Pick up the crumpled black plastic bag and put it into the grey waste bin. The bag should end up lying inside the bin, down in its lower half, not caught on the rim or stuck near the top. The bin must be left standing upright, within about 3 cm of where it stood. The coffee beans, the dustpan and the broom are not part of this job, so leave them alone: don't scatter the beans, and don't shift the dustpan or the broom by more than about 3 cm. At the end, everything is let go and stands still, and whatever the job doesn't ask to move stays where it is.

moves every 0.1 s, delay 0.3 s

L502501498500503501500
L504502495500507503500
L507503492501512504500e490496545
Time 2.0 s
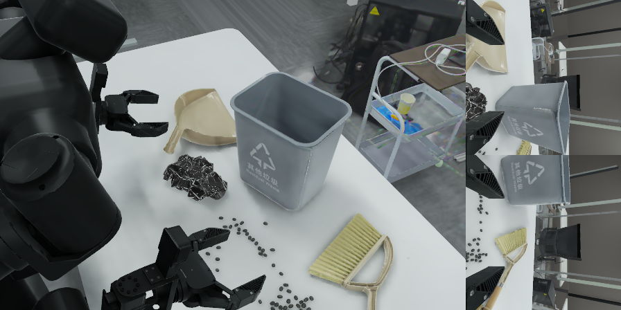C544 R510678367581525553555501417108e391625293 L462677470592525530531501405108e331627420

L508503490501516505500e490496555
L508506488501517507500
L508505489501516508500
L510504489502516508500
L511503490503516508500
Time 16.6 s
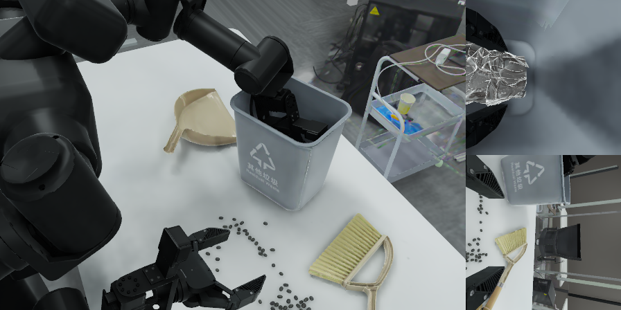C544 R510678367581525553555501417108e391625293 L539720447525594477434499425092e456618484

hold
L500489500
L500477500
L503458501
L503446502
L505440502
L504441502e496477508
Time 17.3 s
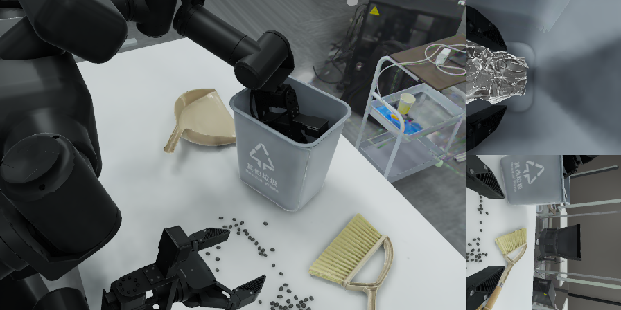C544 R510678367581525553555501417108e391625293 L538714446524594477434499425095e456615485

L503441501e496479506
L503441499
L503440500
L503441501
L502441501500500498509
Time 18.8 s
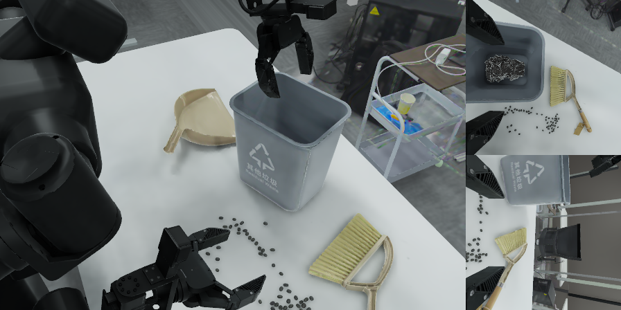C544 R510678367581525553555501417108e391625293 L530644441526594477434499425108e450578489

hold
hold
hold
hold
hold
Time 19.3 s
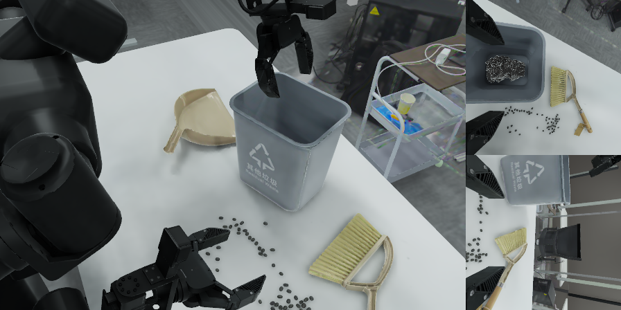C544 R510678367581525553555501417108e391625293 L530644442526594477434499425108e450578489

hold
hold
hold
hold
hold
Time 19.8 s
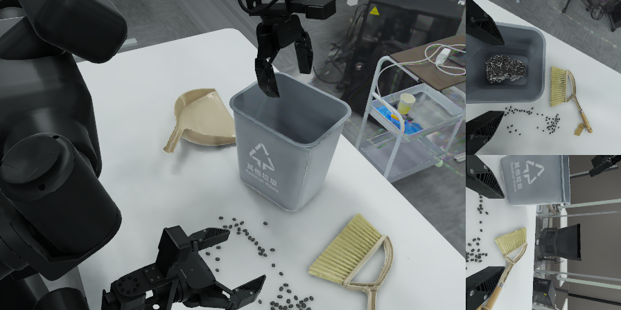C544 R510678367581525553555501417108e391625293 L530644442525594477434499425108e450578489

hold
hold
hold
hold
hold
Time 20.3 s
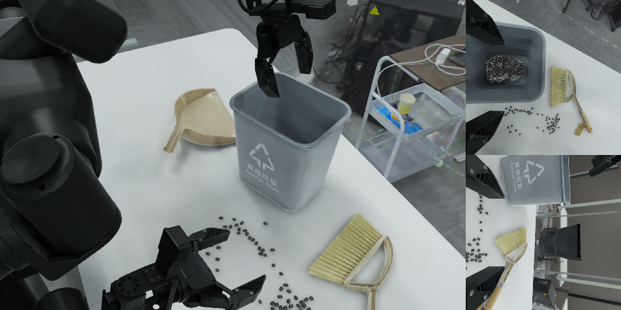C544 R510678367581525553555501417108e391625293 L530644442526594477434499425108e450578489

done
